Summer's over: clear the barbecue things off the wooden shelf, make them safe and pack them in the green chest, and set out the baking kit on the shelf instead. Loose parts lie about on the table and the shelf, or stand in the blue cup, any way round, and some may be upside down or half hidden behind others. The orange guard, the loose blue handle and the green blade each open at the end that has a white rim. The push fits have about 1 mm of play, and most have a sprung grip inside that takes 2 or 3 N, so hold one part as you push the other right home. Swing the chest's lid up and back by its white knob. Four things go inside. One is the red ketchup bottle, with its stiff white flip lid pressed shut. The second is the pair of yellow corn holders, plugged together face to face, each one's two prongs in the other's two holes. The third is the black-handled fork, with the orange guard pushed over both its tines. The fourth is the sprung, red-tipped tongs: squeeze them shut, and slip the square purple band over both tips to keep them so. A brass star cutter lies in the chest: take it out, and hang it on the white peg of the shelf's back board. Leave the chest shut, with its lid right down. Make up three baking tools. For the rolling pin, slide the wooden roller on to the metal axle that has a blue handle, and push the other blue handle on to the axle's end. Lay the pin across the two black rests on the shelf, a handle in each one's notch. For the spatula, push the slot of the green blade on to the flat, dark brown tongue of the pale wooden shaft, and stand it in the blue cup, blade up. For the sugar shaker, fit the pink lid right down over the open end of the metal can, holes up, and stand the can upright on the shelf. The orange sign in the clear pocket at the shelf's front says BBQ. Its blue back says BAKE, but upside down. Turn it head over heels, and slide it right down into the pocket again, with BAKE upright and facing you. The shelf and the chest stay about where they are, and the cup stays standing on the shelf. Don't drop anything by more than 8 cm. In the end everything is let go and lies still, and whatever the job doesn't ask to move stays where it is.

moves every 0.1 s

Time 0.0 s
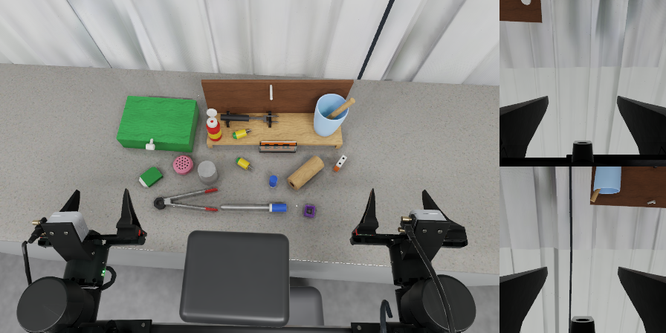C568 R564634295505510599400504504084 L436633294499507600400504499085

R494504503496496496500 L505503502497503505500
R489507505493492492500 L509507504493507509500
R477513509488484485500 L518511508489514517500
R468513513486478480500 L526511512488520523500
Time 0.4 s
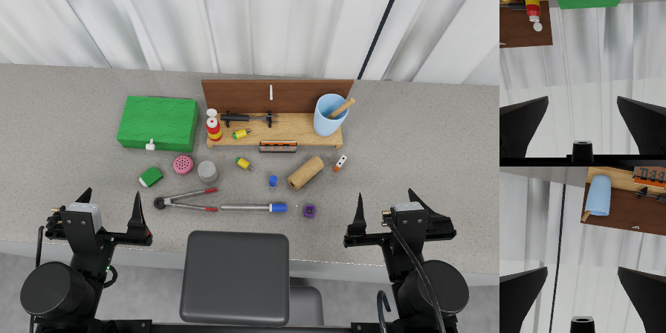C568 R559642296495525597402517490084 L440639296508523597401492510085

R463510516487473478500 L531513514488526526500
R462509517489470479500 L532514514489529526500
R461511517491468480500 L534515515490533525500
R460512518492466482500 L535516516491535523500
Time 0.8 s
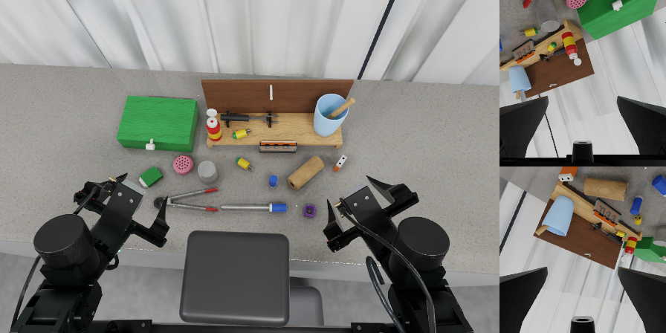C568 R546651301470549582420535451084 L452648302531548582418469549085

R458514519493464484500 L537518516493538520500
R456515519494462487500 L538520515494540517500
R455518518495460490500 L539522514495542513500
R454519518495459492500 L540523514496543510500
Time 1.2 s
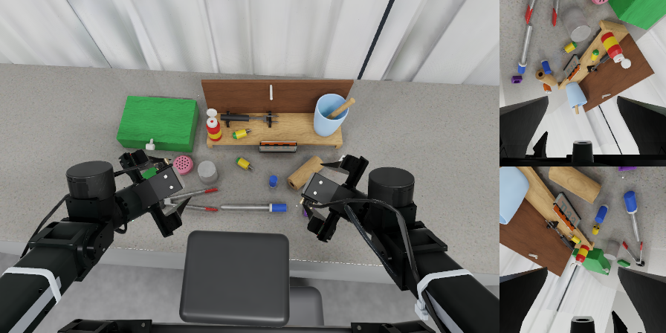C568 R530660307446564555459537417084 L465657308554565554459464584085

R458520515496462496500 L539524511498542505500
R462518512497465499500 L537523510499540501500
R474510507499476501500 L527515505499529498500
R485503503500486502500 L518508501499519497500
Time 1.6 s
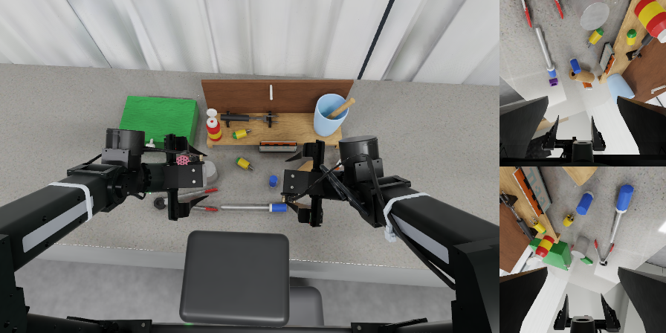C568 R519667310433568529493534406084 L476665313569568526498466594085

R492499501500494502500 L509502499500510497500
R495497502499497502500 L505500498499505498500
R496496502 L503499498
R496497501 L503499499
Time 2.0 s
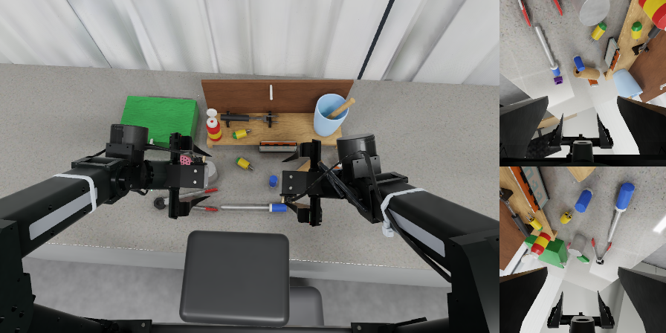C568 R518667310432568527496534406084 L477666313570568522503465594085

R496497501 L503500499
R496497502 L503499499
R497498501 L502499499
R498499500
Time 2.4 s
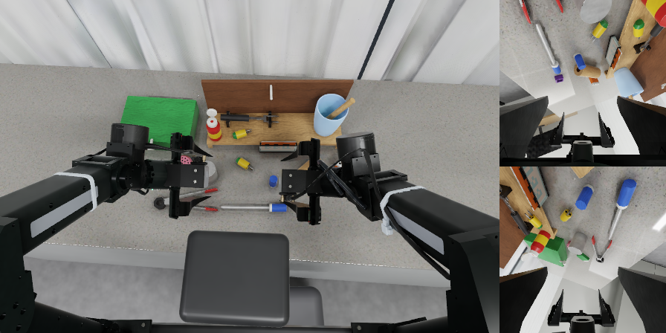C568 R517667311431567526497533406084 L478666313571567521504466594085

R499499500
hold
hold
hold
hold
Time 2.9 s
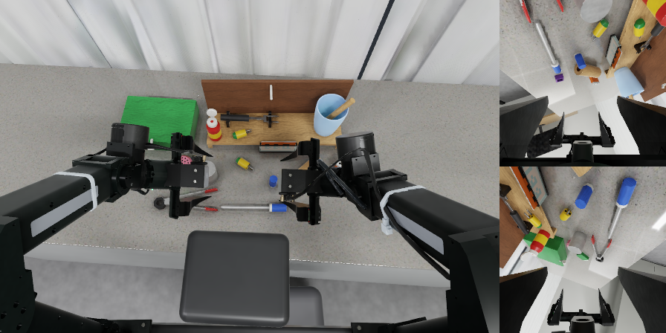C568 R517667311431567526497533406084 L478666313572567521504466594085

L507504508498499500483
L513507516496499500483
L525512530491499500460
L534517541488498500468
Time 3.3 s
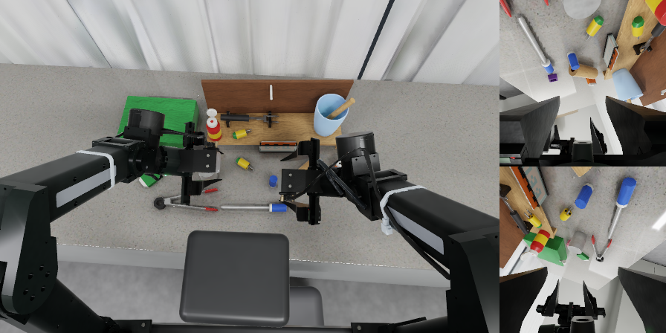C568 R517667311431567526497533406084 L485668322573567516504472596048

L538522543485497501465
L537525541485497502481
L533528538485497503491
L530531535486497503500
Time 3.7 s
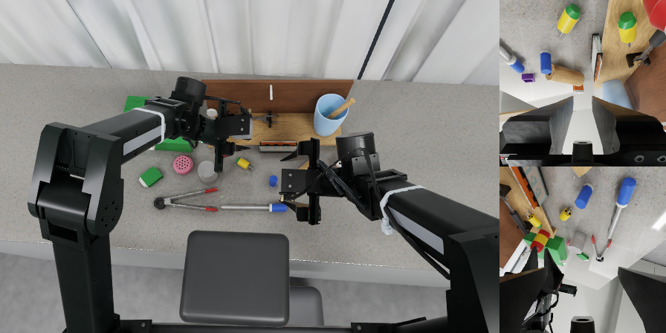C568 R517667311431567526497533406084 L500677339573568505504489599022

L523533526488497503500
L518533520490497503500
L509524512493498503500
L503515505496498503500
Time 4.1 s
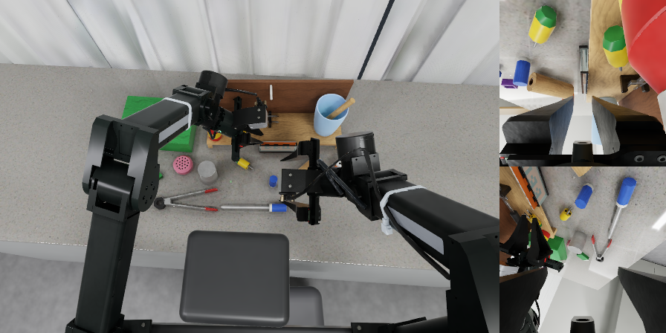C568 R517667311431567526497533406084 L507687346572570499502500600022

L499507502498499502500
L499505501
L498505500
L498505500
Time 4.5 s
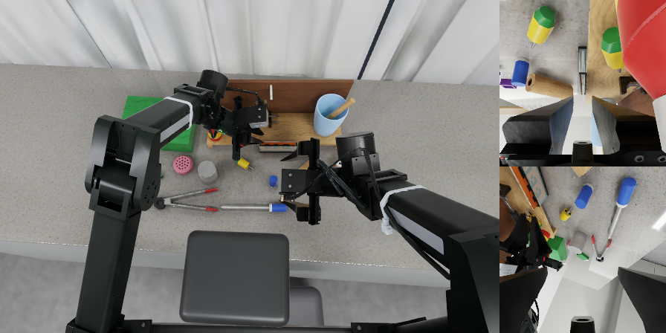C568 R517667311431567526497533406084 L507687346572570498502500600022

L498505500
L498504500
L499503500
L499502501
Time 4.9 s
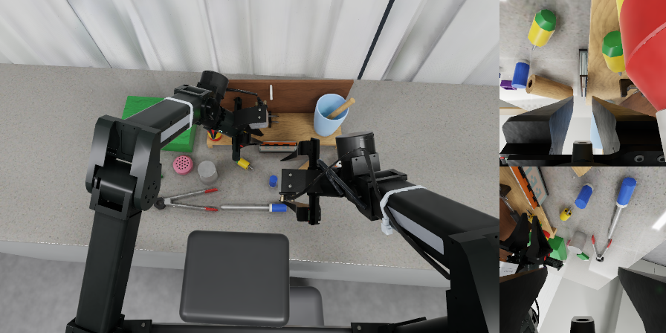C568 R517667311431567526497533406084 L507688346571570498502501600022

hold
hold
hold
hold
L503502500
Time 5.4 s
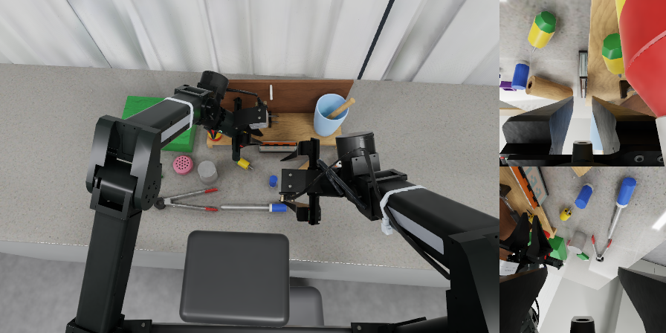C568 R517667311431567526497533406084 L507689346571571498501501600022

L506505500
L510509500
L513512501501499500500
L511509501
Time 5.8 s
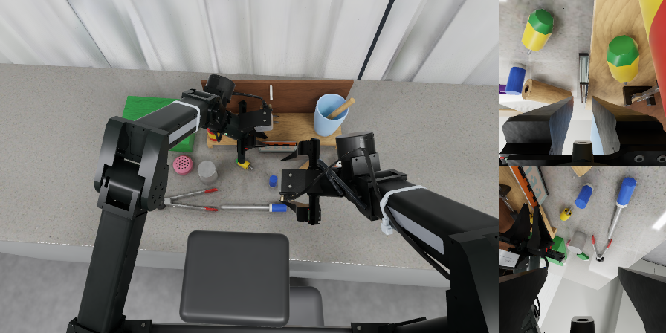C568 R517667311431567526497533406084 L510692346570571499501501600022

L509506501
L504503501
L502502501
L501500501501500500478
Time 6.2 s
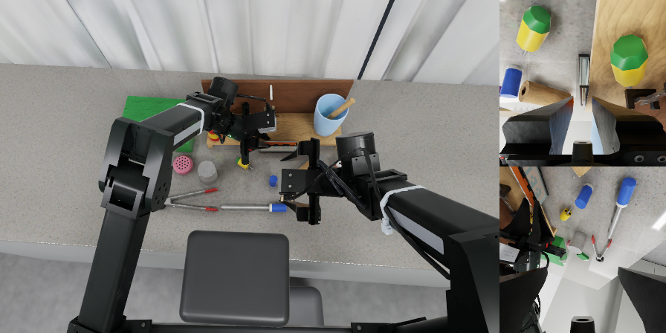C568 R517667311431567526497533406084 L512693346570571499500501600016

L501500501501500500478
L500500501501500500491
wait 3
L500499500
hold
L500491500
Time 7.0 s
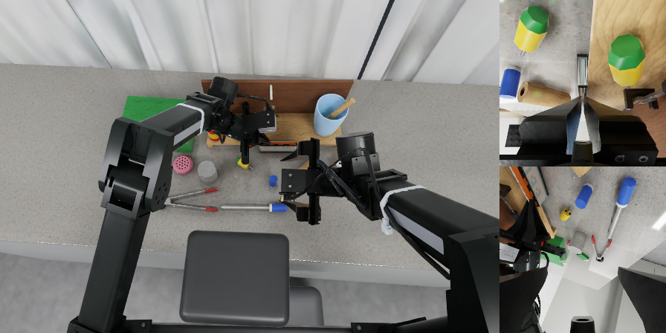C568 R517667311431567526497533406084 L512693346570571500500500600002

L500484500
L501474500
L501468500
L500472500
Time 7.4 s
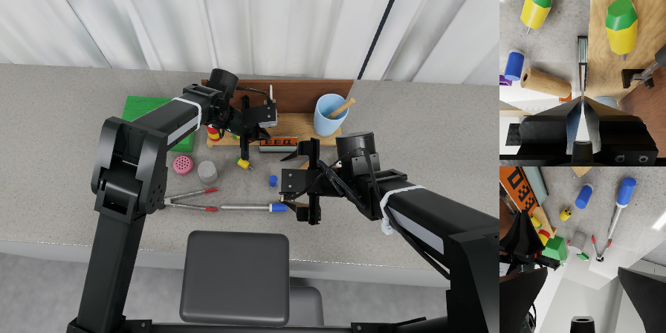C568 R517667311431567526497533406084 L512685346570571500500500600002

L500479500
L498484490493496499499
R500500501 L497485482486492498499
R497499507495501504466 L493481470472482497499
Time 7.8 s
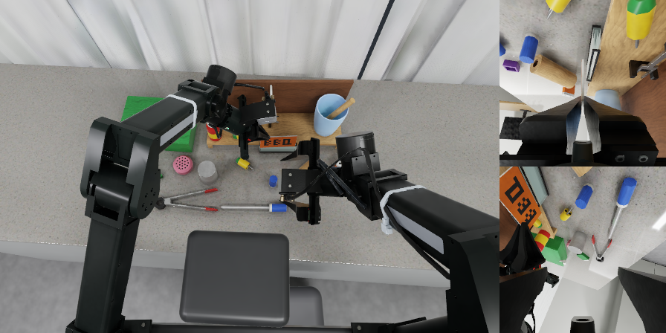C568 R517667311430567526496532405078 L511680342570571497493512599002

R494498512490502507466 L491477461460474496499
R490497517483503511460 L489475463452469497499
R488496520478504513465 L489476469449467498499
R488496521476505514477 L488480475447467500499
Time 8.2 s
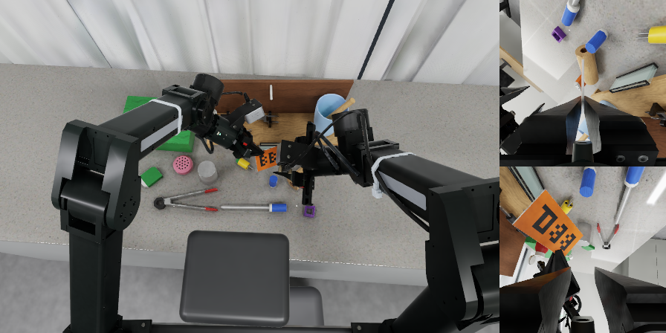C568 R513665320423561516489511401024 L506673328575564486460563567003

R488496520475505514492 L488481478446467501499
R489497517477504513500 L489482482446468501499
R490497515479504511500 L490482485446469502499
R493498508486502507500 L490484489445470503499
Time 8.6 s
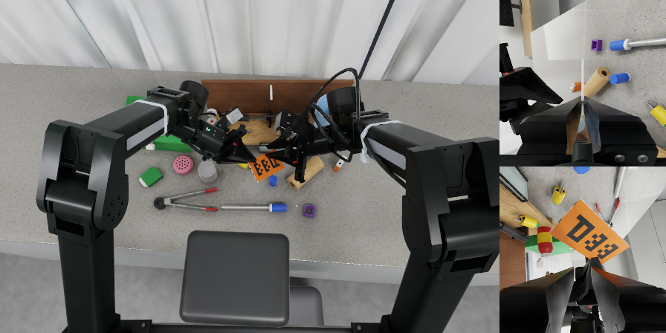C568 R509664327415552505484483403020 L502668322582553478444583494002

R497499503492501504500 L489485491444471503499
R499501500496500502500 L489487495444472503499
L489490498443473504499
L490492503442475504499
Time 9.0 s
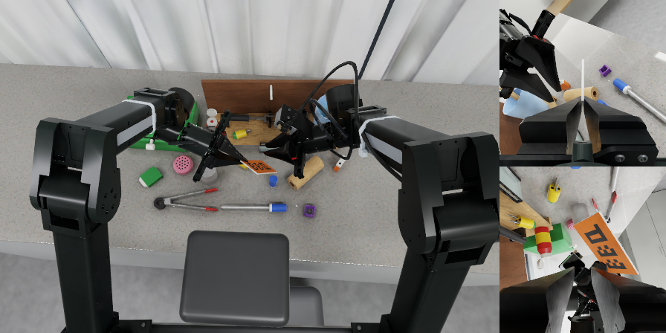C568 R508664328414550503484478404020 L498665321588540476456552426002

L490492508441476503499
L491496515444479503499
L492499521447481503499
L495499517462487502499
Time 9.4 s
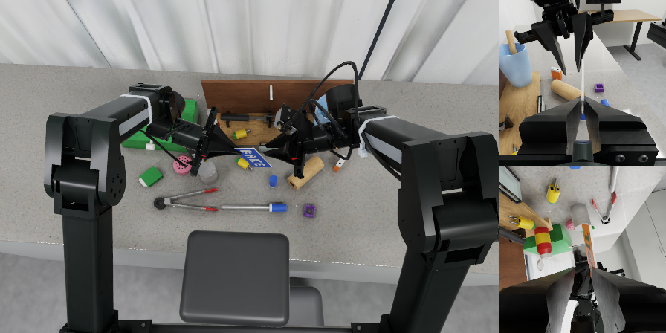C568 R508664328414550503484477404020 L495665327594527478478494403002

L497498512475491501499
L499497506487496500499
L499497502493498499499
L499497499496499499499
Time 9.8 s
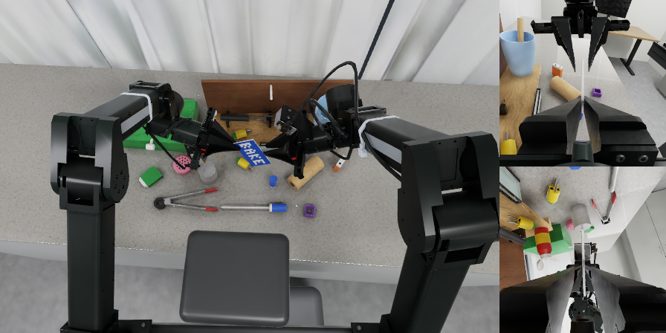C568 R508664328414550503484477404020 L494665330594525478483480403002

L499497500497499499499
L499497500497499499499
L499497500
L499498500
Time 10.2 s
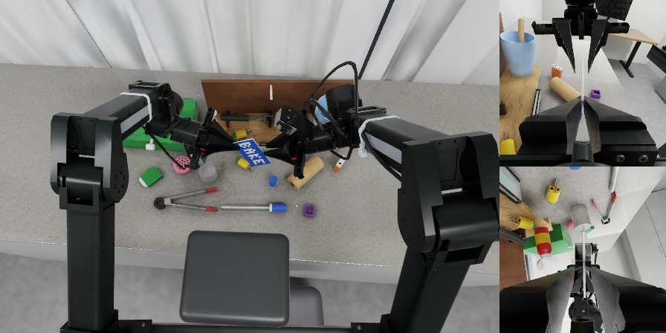C568 R508664328414550503484477404020 L494665329595524479484478404002

hold
hold
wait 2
R498501500
R495502500501501500500
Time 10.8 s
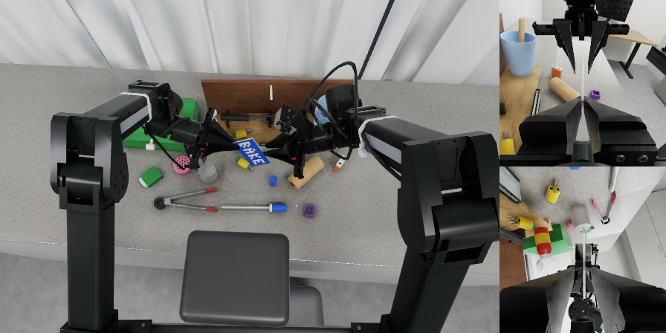C568 R508664328413550503484477404020 L494664330595523479484477404002

R492504501
R490506501501501500500
R492506501
R494507500
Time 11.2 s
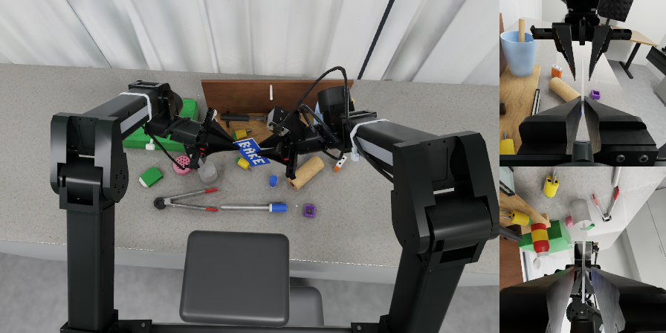C568 R504665328413549503484479404020 L494664330595523479484477404003

R499506500
R501505500
R502505500500501499480
R502505500500501499480
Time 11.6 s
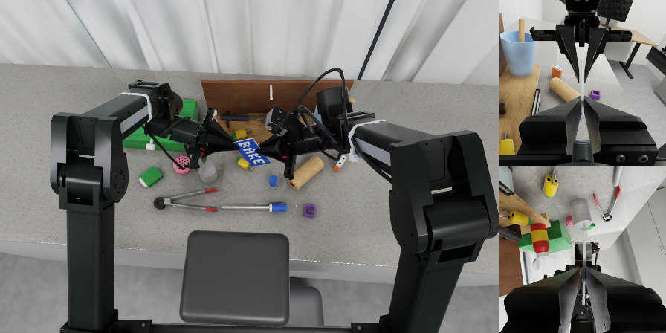C568 R503665328412548503484478404005 L494664330595523479484477404003

R502505499500501498493
R502504500
R502504500
R502504500
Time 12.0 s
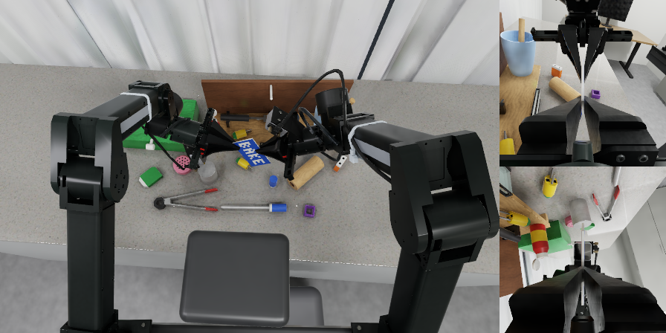C568 R503665328412548504484478404002 L494665330595523479484478404003

R502503500
R502503500
R502503500 L501499500500500500514
R502502501 L500499500500500500514
R500501500 L500500500500500500510
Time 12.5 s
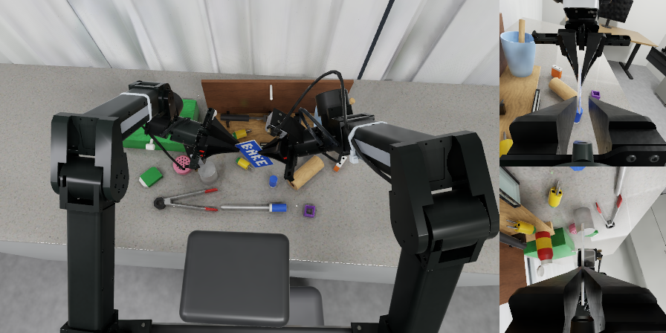C568 R505668328415553505481479404002 L494664330595523479484477404014

R497494499500499504499
R496494499500499504499
R497494499500499504499
R498496500
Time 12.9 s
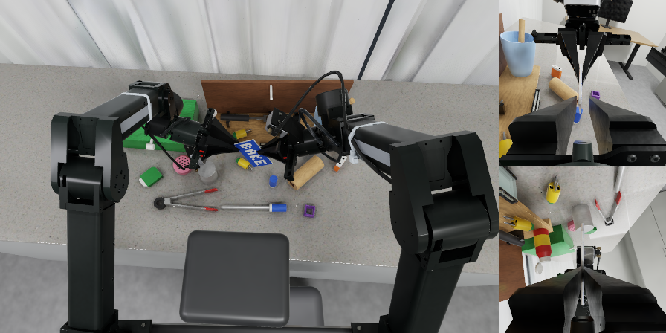C568 R504667328414550505483479404002 L494664329595523479484477404015

R499498500
L498500500
L495500501
L487498503
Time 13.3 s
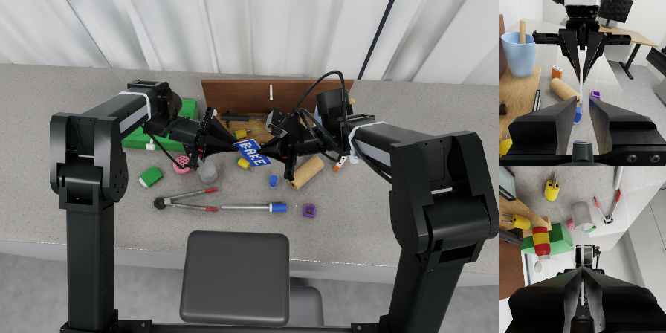C568 R504666328413550504483479404002 L493663330595523479484478404015

R500500501500500499499 L480497504
R504502507501500491499 L477498502
R508504512502500483499 L479497501
R514507519503498472499 L487499499
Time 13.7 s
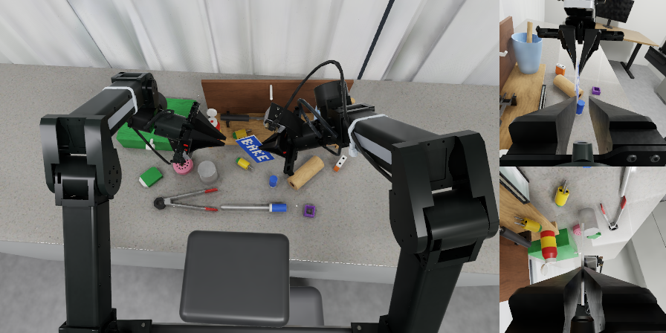C568 R506666332420560505480483404002 L485662332595523480485478404015

R519510522503496464499 L493500498
R523513522503493460499 L498502498
R525516519501491458499 L499502498
R526521517500489459499 L499503498
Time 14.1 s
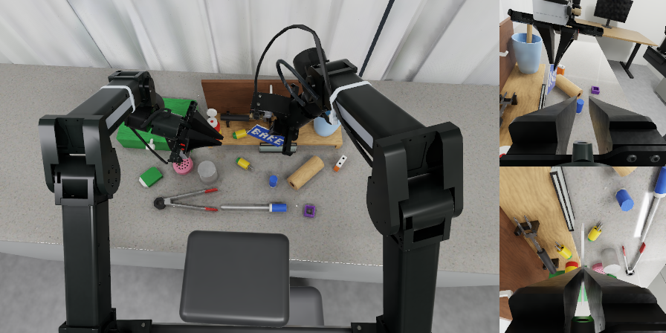C568 R512670342456590504485497401002 L484661332595523479484478404015

R526525515499488461499 L499503498
R521527510498489470499 L499503498
R517527506498491478499 L499503498
R511518502499495488499 L500502499
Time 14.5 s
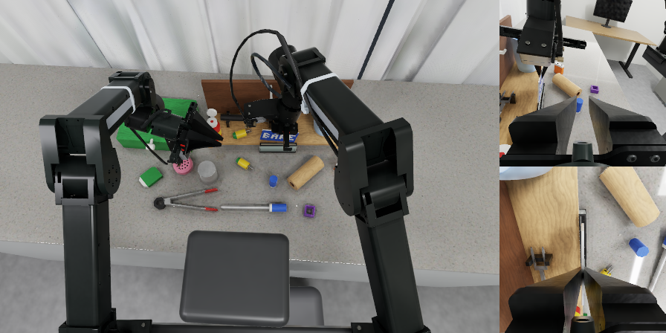C568 R518680347488599500497500400002 L484662332595523479484477404015

R506510500500498494499
R503502500
R502502500
R502501499
